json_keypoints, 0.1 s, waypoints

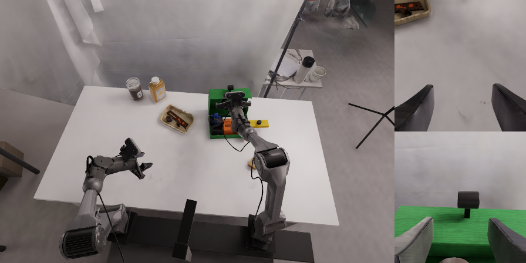R 572 -160 202, 95 13 -27, 14 -99 0, 55. L 221 210 171, 46 -53 -71, -75 -66 0, 55. Camera -150 -30 1059, 51 2 -86, 6 -100 1
{"right": {"points": [457.9, -175.8, 234.8, 567.1, -122.8, 202.1, 577.3, -196.9, 201.9]}, "left": {"points": [165.4, 273.8, 256.1, 192.7, 185.1, 171.3, 249.0, 234.2, 171.0]}}

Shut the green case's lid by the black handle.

{"right": {"points": [466.8, -180.0, 237.2, 577.9, -129.1, 207.6, 586.8, -203.8, 207.9]}, "left": {"points": [165.6, 273.9, 256.3, 192.7, 185.4, 171.2, 249.4, 234.3, 171.3]}}
